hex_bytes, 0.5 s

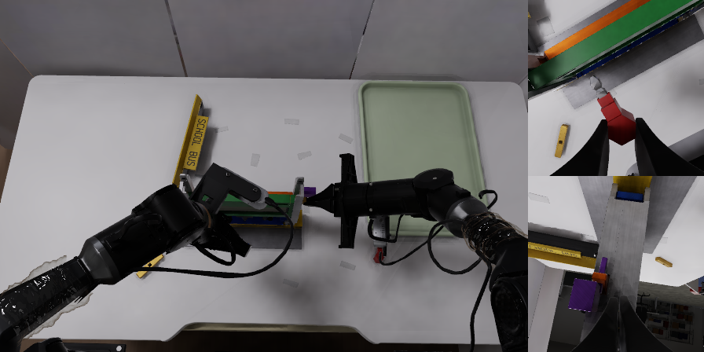R 96 783 259, -78 61 14, -5 17 -98, 0. L -80 727 200, 11 97 22, 87 2 -50, 16. Camera 929, 1 93 37, 100 -1 0

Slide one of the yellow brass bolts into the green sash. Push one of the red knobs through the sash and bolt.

8617E5786800800800FFF800800800800800800FFF
